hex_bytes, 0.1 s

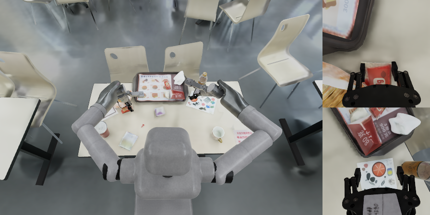R 223 1020 654, -33 81 49, 45 -32 83, 69. L -219 1184 623, 17 98 7, 31 1 -95, 49. Camera 1198, 1 89 46, 100 -1 0

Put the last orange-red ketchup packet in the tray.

80080080080080080001D800800800800800800EBA
